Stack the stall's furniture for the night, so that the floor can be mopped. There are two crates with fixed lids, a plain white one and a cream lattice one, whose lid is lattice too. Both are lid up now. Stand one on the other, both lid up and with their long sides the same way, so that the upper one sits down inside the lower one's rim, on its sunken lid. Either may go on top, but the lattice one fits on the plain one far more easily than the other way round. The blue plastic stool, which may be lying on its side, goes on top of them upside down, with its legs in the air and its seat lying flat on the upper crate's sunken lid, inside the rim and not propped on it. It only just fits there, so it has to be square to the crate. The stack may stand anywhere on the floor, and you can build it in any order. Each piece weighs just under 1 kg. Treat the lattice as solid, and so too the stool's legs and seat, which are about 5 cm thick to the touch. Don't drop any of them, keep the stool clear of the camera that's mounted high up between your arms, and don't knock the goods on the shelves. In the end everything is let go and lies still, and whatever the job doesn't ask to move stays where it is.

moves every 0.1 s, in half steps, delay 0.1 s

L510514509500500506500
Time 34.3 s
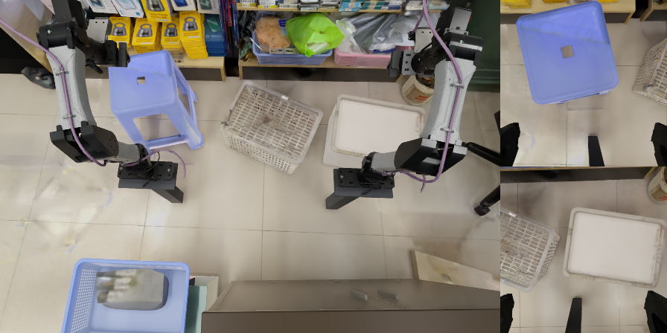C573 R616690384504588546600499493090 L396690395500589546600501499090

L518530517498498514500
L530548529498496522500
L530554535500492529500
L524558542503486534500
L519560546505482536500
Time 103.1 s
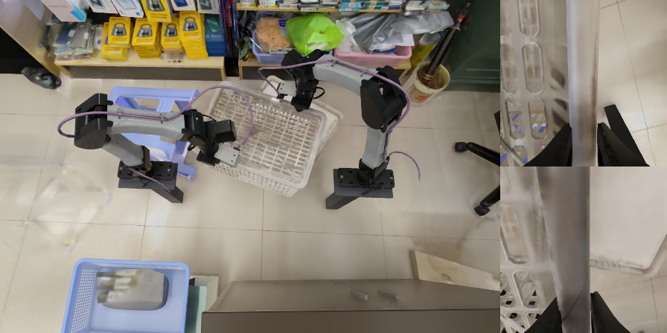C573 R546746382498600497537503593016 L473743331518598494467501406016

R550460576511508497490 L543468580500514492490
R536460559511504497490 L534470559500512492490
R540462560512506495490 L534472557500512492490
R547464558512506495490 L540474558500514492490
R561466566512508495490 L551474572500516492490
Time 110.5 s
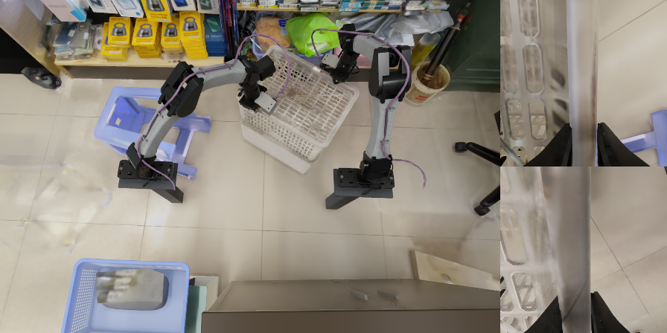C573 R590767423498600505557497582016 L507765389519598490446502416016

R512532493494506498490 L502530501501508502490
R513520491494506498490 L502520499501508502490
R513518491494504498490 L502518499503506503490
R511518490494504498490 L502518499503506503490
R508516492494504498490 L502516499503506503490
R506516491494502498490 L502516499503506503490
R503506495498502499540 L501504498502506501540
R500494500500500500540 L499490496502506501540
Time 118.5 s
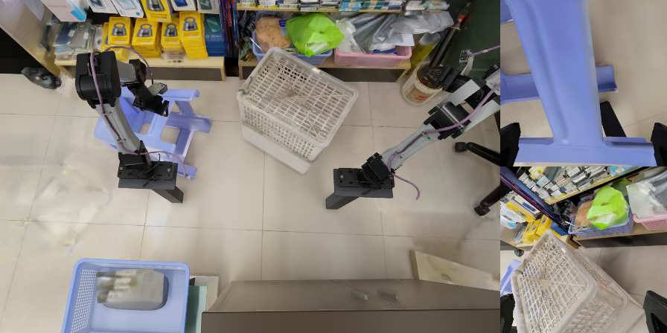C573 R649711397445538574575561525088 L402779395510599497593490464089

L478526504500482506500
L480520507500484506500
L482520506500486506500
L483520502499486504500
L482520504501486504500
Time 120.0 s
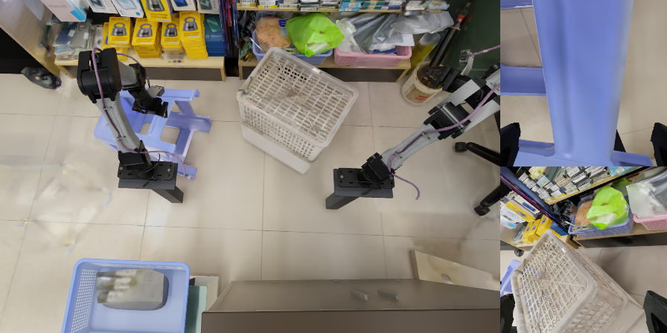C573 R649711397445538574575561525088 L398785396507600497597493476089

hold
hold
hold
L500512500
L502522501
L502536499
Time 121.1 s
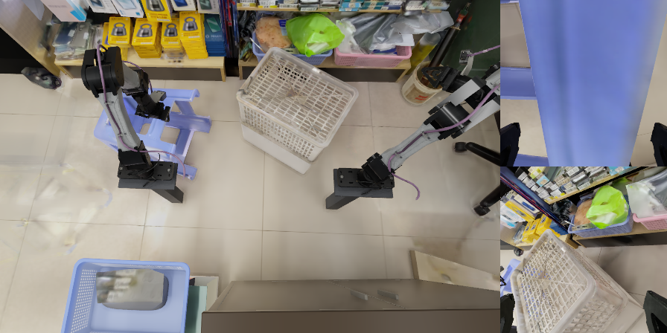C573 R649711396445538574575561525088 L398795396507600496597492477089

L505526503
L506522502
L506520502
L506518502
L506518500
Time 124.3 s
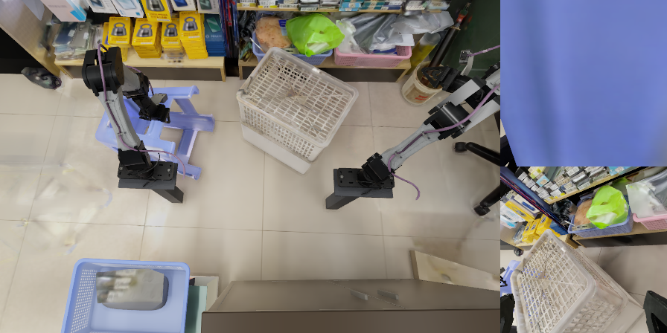C573 R649711396445538574575561525088 L401792393519598494596480482070

L458330526500476477490
L460330533502474476490
L469336531505472472490
L478340521506472469490
L487344509505470464490
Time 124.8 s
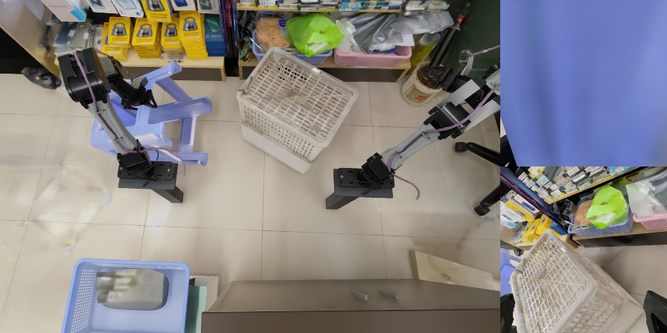C573 R649711396445538574575561525088 L393767399537593498593463503070

L494346498505468460490
L503340495507466458490
L512332495509464457490
L526314497514462456490
L529346501516472465490
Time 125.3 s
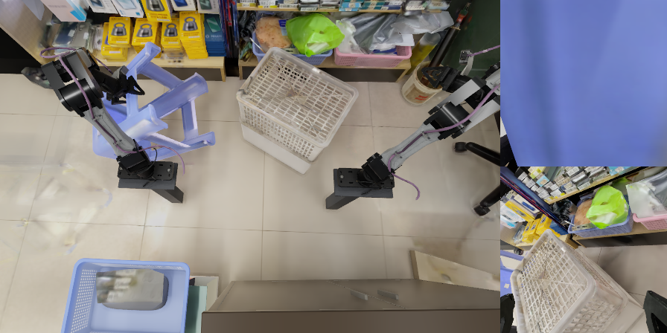C573 R649711396445538574575561525088 L389745398555583509580444523070

L536336504520470464490
L546326506521468462490
L540350506519474468490
L547330504521470466490
L542364505518478470490
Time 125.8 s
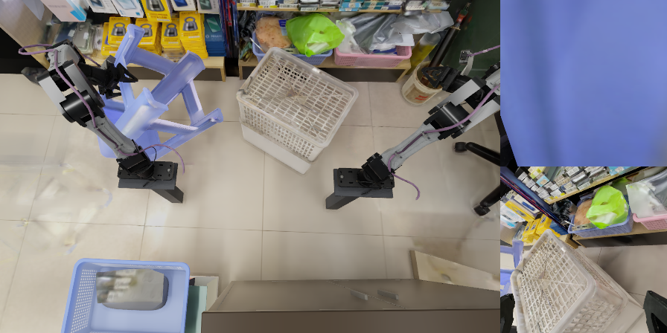C573 R649711396445538574575561525088 L392730399561577520571436531070

L550344505521474468490
L560322508523472467490
L556340507523476469490
L566322509527476468490
L560358510525486469490
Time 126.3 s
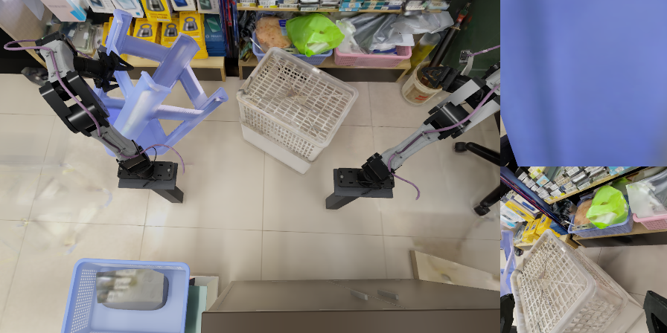C573 R649711396445538574575561525088 L396713399560574530563432539070

L570340510527484470490
L558364507524488471490
L568338508528484472490
L559358505528490474490
L568336508532488473490
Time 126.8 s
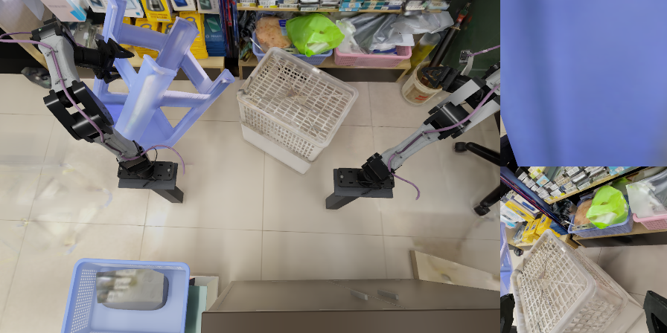C573 R649711396445538574575561525088 L402700401560571536556430545070

L559358503531492475490
L571336507534490474490
L559358503533494476490
L569334506533492476490
L558358501533498478490
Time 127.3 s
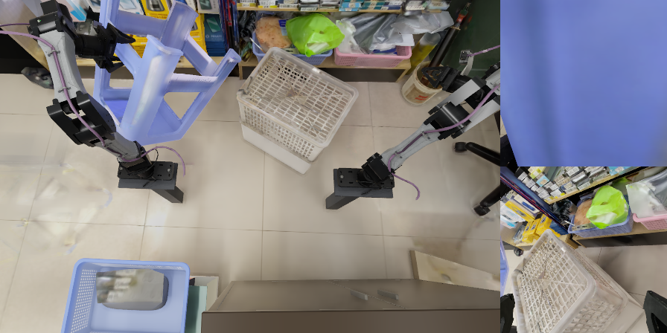C573 R649711396445538574575561525088 L410685404559569542549428548070

L567336504536496481490
L556362499536500483490
L566340499536494483490
L555366496536498483490
L566342499540494484490
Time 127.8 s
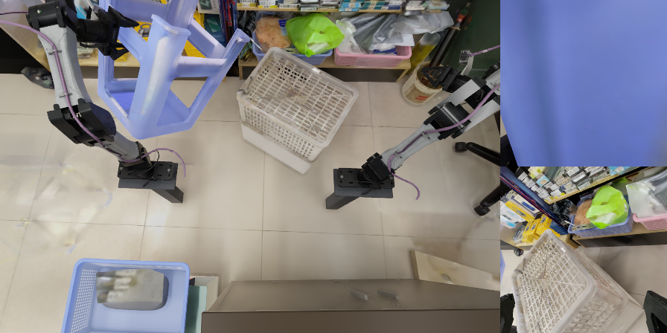C573 R649711396445538574575561525088 L417673406558566547545426550070

L552366497540498484490
L563340504545496485490
L548358505547500486490
L564336507552496483490
L552360508550500484490
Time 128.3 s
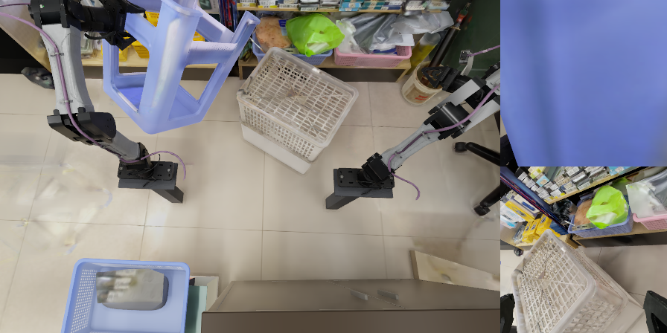C573 R649711396445538574575561525088 L426662406557564551541424550070

L568340510555496482490
L551354510552498483490
L569336512558494478490
L553348512557498480490
L535360516557498482490
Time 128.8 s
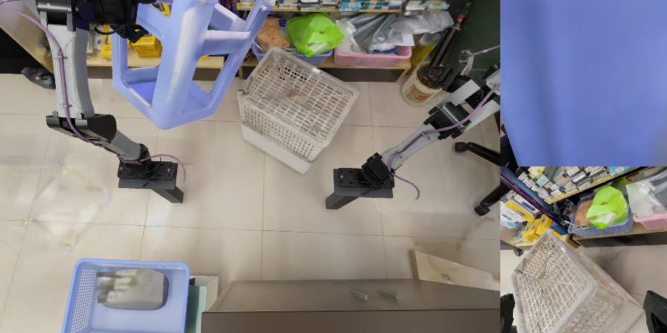C573 R649711396445538574575561525088 L438655405556562554538422550070

L553338512563498475490
L542346513562496477490
L534348511563500480490
L518352511562502477490
L533342507565500474490
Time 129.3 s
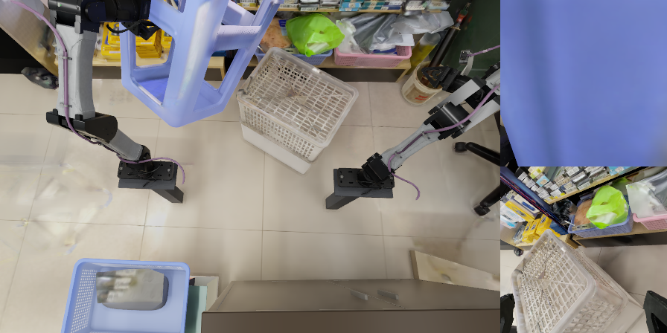C573 R649711396445538574575561525088 L443652406555561557536421551070

L533344507564500476490
L529346508564502476490
L519346507563504473490
L510348509563504473490
L508350508563504475490
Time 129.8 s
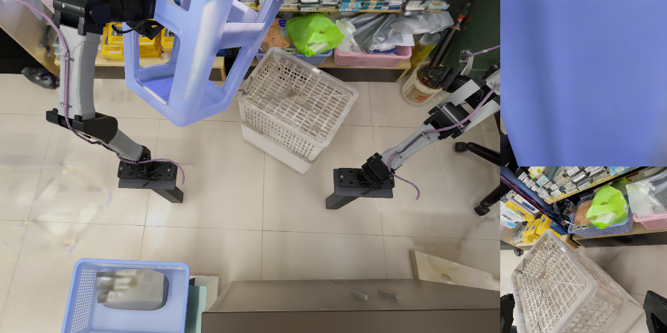C573 R649711396445538574575561525088 L446652405554561558535421551070

L510350509563506475490
L510354509562506477490
L536350505563502473490
L563354504559500472490
L562372508552498475490
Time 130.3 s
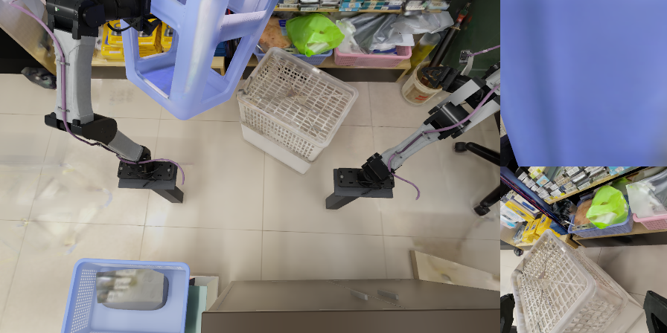C573 R649711396445538574575561525088 L448643403556551565532414540070

L573388513545496471490
L575400520542488468490
L581402522542482468490
L560406531541480470490
L558406530542478466490
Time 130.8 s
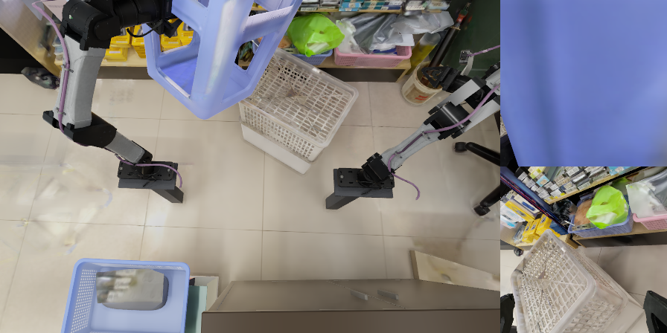C573 R649711396445538574575561525088 L465638396562545564529411534070

L566408530541478461490
L578412527543474462490
L559404526541476461490
L560404522541478455490
L567410522542476453490
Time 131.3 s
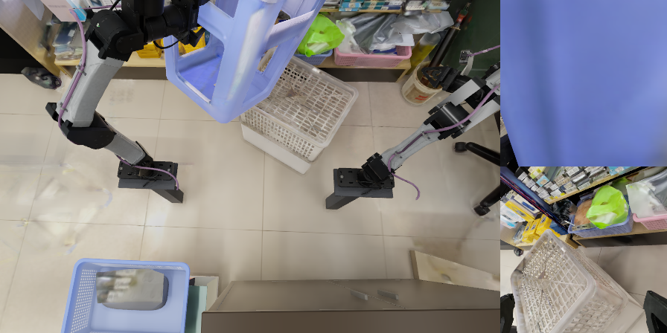C573 R649711396445538574575561525088 L479641393562541567526409531070

L577420521542474453490
L556410521539474455490
L555408519538476452490
L561412518536474450490
L573426520536472450490
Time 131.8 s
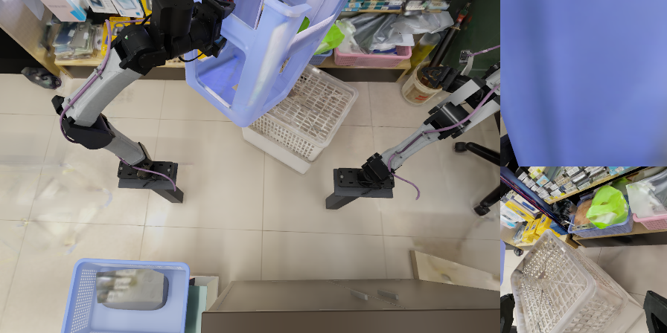C573 R649711396445538574575561525088 L492644388563534570522406526070

L560428524533472453490
L563436521531474452490
L562438515532474451490
L568440510532472449490
L552430516530472450490
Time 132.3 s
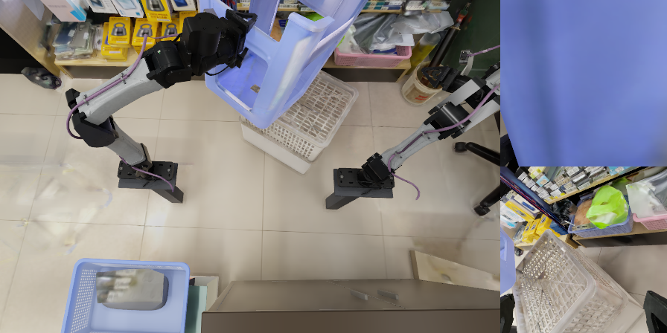C573 R649711396445538574575561525088 L505651385562529573520404521070

L550430513529472448490
L549432509529472448490
L554440506531470446490
L538436512528470450490
L537446508528472450490
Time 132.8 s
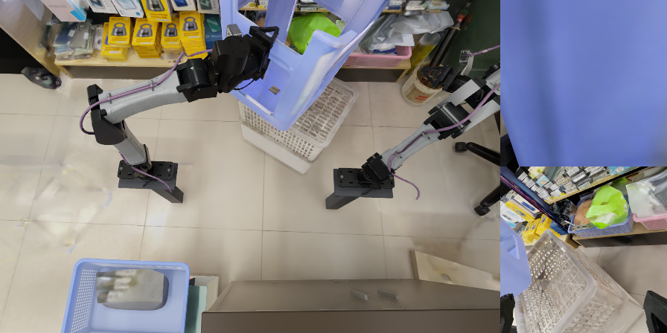C573 R649711396445538574575561525088 L520658381562521576514402515070

L534452505527474451490
L534454503528472450490
L525448507526474451490
L512448507524474450490
L496444507521476452490
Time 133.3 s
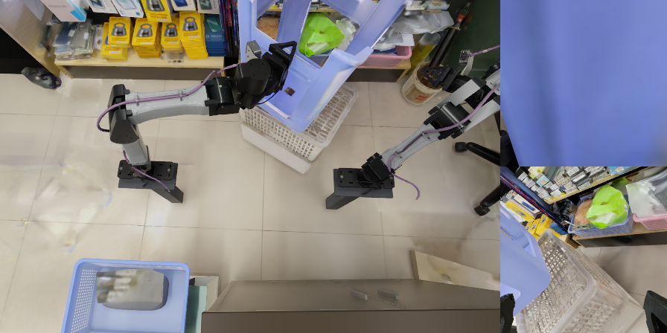C573 R649711396445538574575561525088 L530667379561515578511401510070

L487442509521476452490
L485440510521476454490
L485438510518478455490
L483438510518480455490
L481438507516480457490
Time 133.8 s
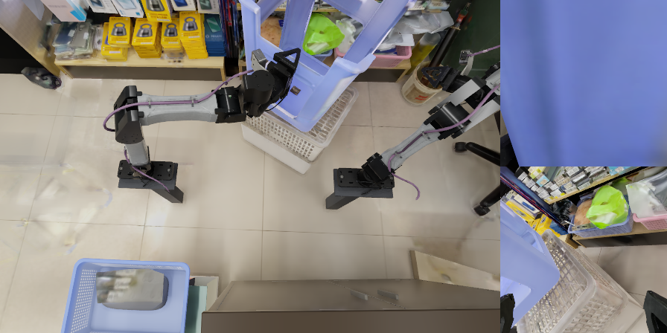C573 R649711396445538574575561525088 L532671379559508580507400505070

L482440504516482457490
L485442502515484459490
L485442502515486459490
L483438502513486460490
L482434504512486462490
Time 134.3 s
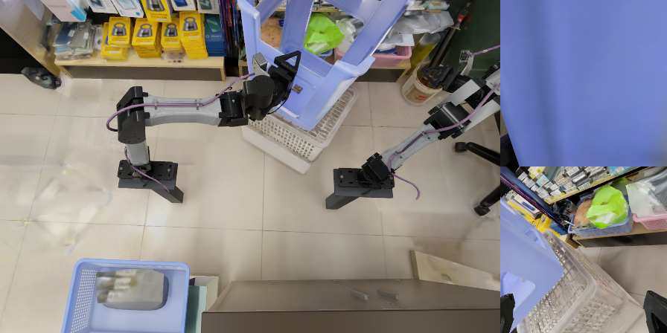C573 R649711396445538574575561525088 L533673379559506581505400503070

L480430505512486462490
L478430504512486462490
L478430504510486461490
L478430504510486461490
L480432505510488461490
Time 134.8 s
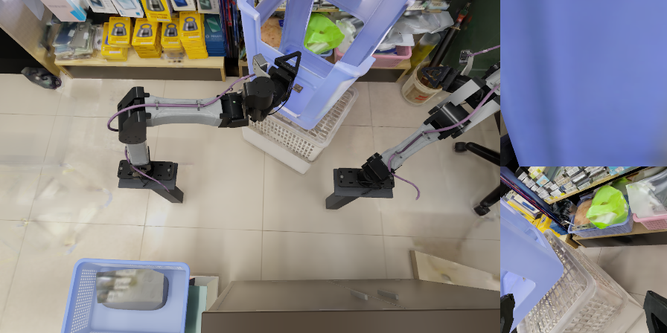C573 R649711396445538574575561525088 L532672379557503582504400502070

L482436506510490463490
L486440505507494465490
L492444500506498469490
L497450497504502470490
L501456496503504474490
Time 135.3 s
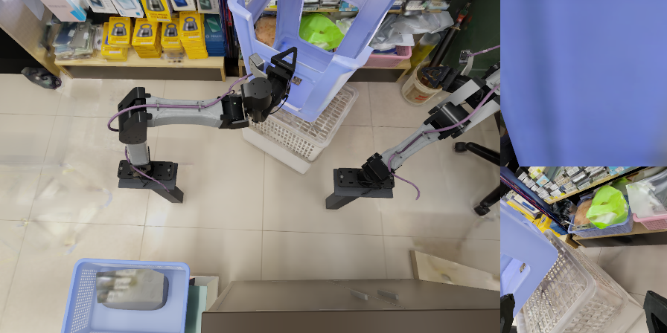C573 R649711396445538574575561525088 L530669380551498586498400498070

L503464495502506478490
L506472493503506482490
L506476493502506484490
L505480495502506486490
L505480495501506488490
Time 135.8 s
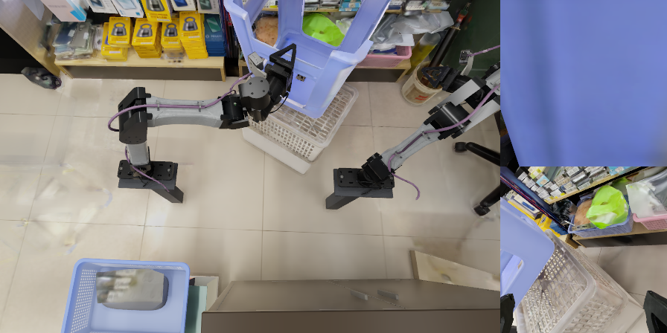C573 R649711396445538574575561525088 L530666380551495586493400498070

L503482495501506488490
L501482496501504488490
L499482498501502488490
L496482499501500490490
L496482501501500490490
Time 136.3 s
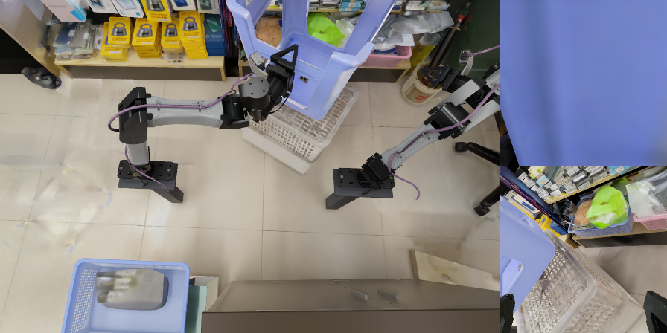C573 R649711396445538574575561525088 L531666379553494584493400498070

L494482500501498490490
L496482501501498490490
L499496504497500497490
L502508509491500502490
L508520510486500507490
L512528509482502512490
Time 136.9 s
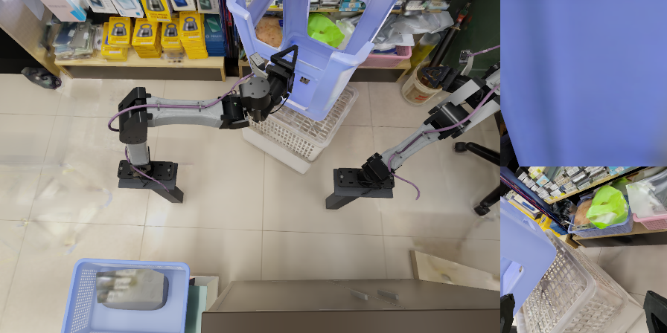C573 R649711396445538574575561525088 L531669379554498584493400501070

L513528514482502514490
L512526518482502514490
L512536524482498514490
L511546530484494514490
L503558528486492513490
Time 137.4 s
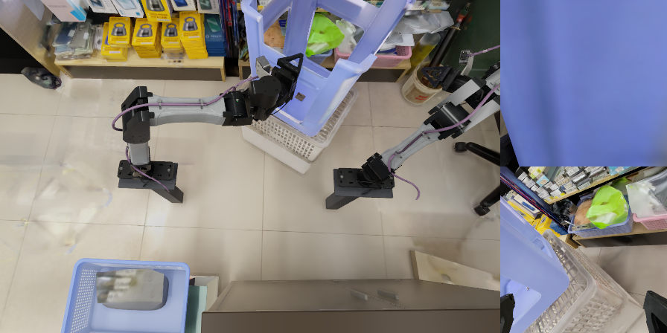C573 R649711396445538574575561525088 L537680379559515579507401514070

L495566526490490514490
L488558528493486511490
L489568532493486511490
L495566540494486509490
L502566548494486509490
L506564553493488511490
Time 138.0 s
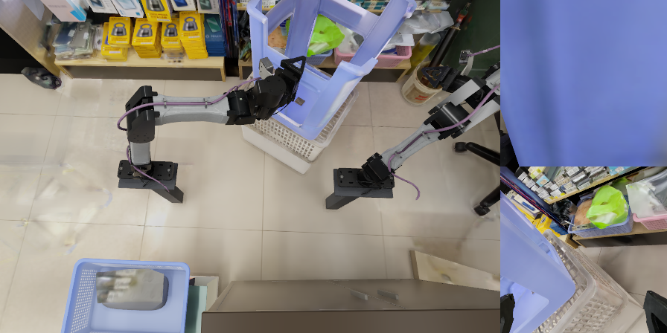C573 R649711396445538574575561525089 L538681381559515579506401514070

L510562556493488512490
L505562549494488513490
L500564537497488512490
L490568522500490508490
L485570517504490507490
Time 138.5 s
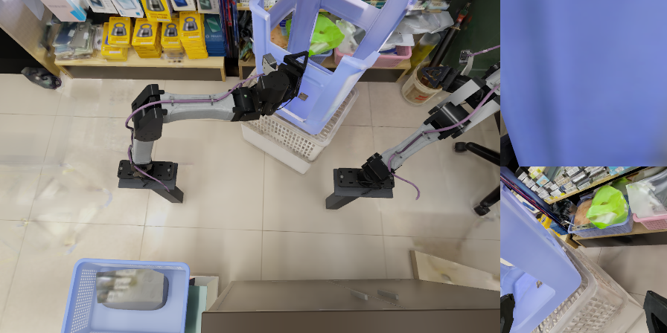C573 R649711396445538574575561525089 L540682385559513580505401513070

L478572506507488504490
L473568499510488503490
L472560503505488503490
L471552509503488503490
L470546513501488502490
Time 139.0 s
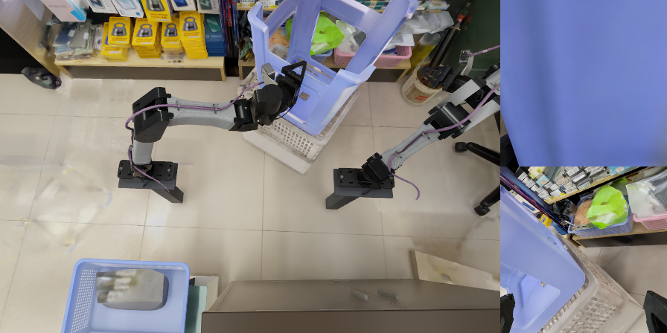C573 R649711396445538574575561525089 L539687381560505580502400505070

L470544513501486502490
L468540510501488504490
L469536508499488504490
L469536508499488504490
L469532508498488506490
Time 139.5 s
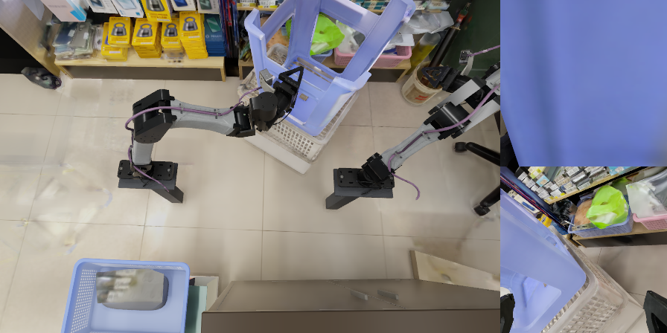C573 R649711396445538574575561525089 L537690378560501580499400502070

L470530513497488505490
L472526519497488505490
L472526519497488505490
L472526519497488505490
L472526521497488505490
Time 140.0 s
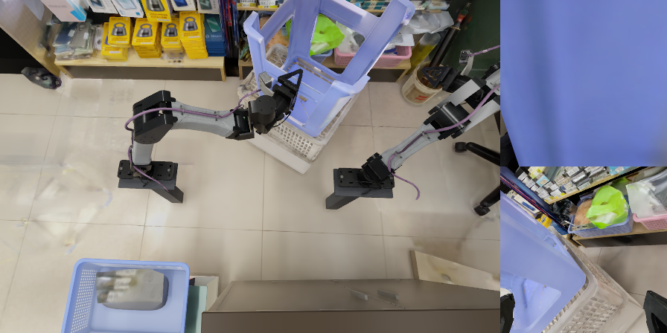C573 R649711396445538574575561525089 L537691378560500580499400501070

L473526522494488507490
L476524520494488507490
L480526520496488507490
L483526518495490509490
L486528515495490509490
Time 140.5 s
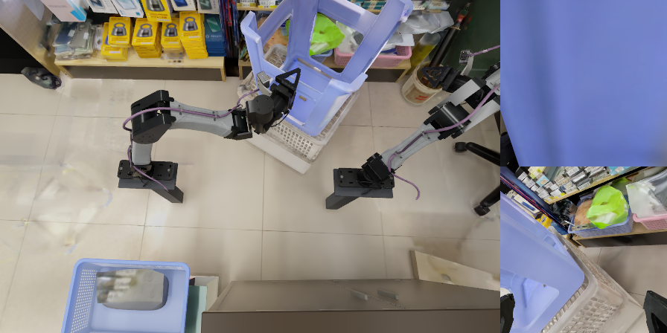C573 R649711396445538574575561525089 L535690379559499581496400502070

L491528512497492512490
L493530511497492512490
L493528511497492512490
L494528509497492512490
L494528509497494512490
L499514504498496506520
L503500497499498502520
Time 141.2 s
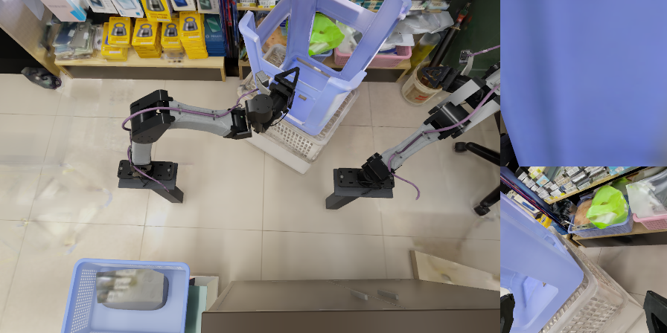C573 R649711396445538574575561525089 L535690379558499581496400502071

L505502497501500502518
L522508481504512509500
L531510471505516514500
L531510471505518514500
L532510471505518514500
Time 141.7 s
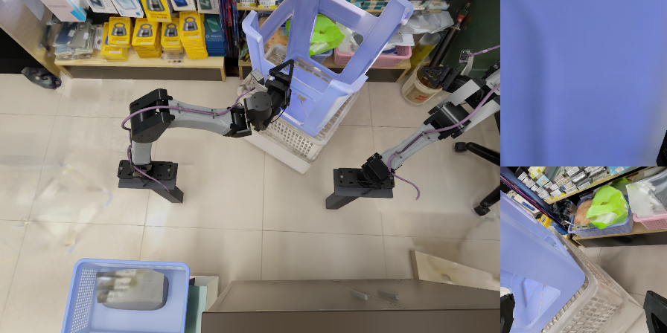C573 R649711396445538574575561525089 L531689383551498586491400503089

L532510471505518514500
L532510471505518514500
L530510473505516514500
L513510460503514511500
L499512444502514509500
L478512428500510506500
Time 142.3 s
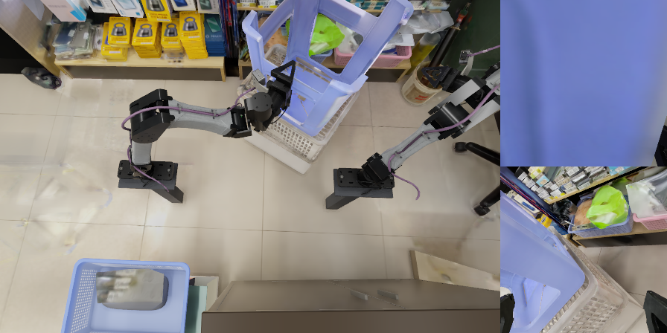C573 R649711396445538574575561525089 L532689379554498584494400502089

L460512427501506504500
L465512453
L466520466
L468536473499496504500
L466550474498496508500
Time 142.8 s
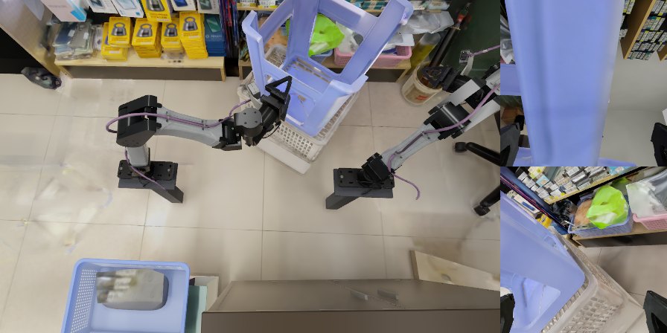C573 R649711396445538574575561525089 L527687367559497581493400501089

L474542481498496508500
L481538487498496506500
L483540493499496504500
L483546495498496506500
L485548496500496508500
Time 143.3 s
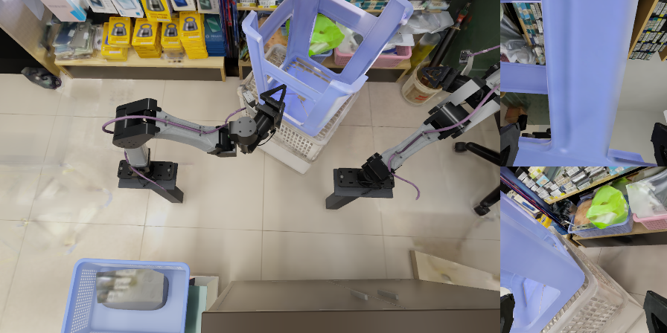C573 R649711396445538574575561525089 L524691363558497581493400502089

L488546497500496508500
L489548495500498508500
L491552494500498508500
L493554496499498510500
L495550497499498512500
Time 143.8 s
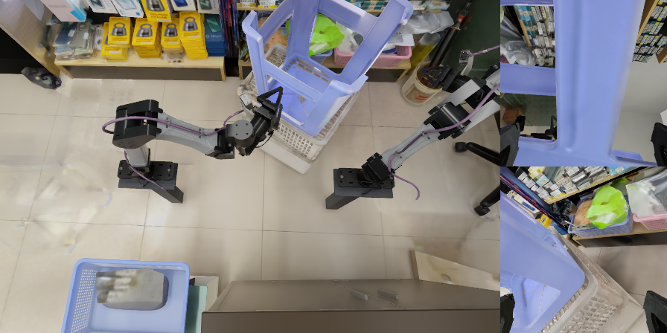C573 R649711396445538574575561525089 L523692363558495581490400501089

L498550499499498512500
L498552499498498514500
L498552499498498514500
L498552499500498515500
L500546500499498512500
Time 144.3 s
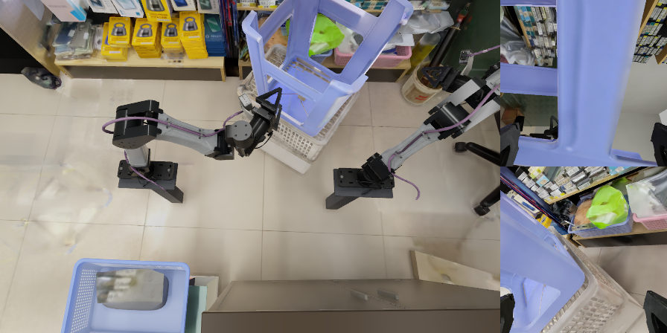C573 R649711396445538574575561525089 L522695362558497582493400501089

L502534501499498510500
L500516500
L500506500
hold
hold
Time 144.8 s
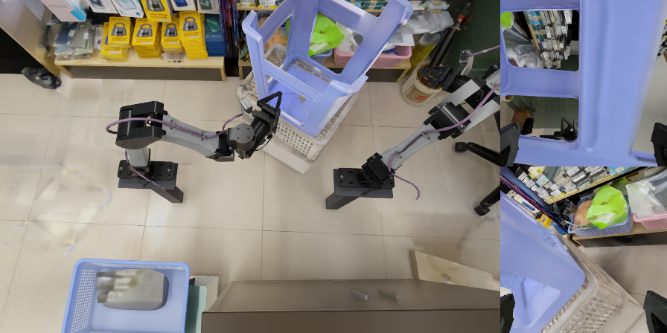C573 R649711396445538574575561525089 L522698362557499582496400502089

hold
hold
hold
hold
hold
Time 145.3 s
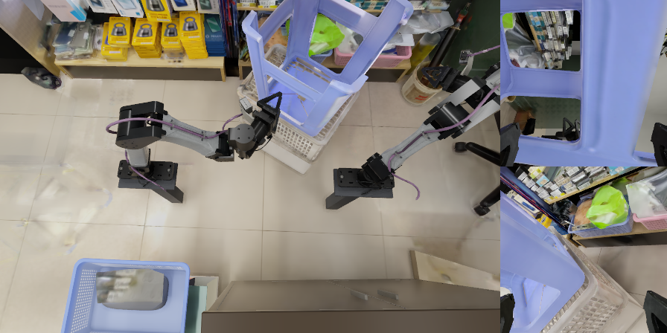C573 R649711396445538574575561525089 L522699362557499582497400502089

hold
hold
hold
hold
hold
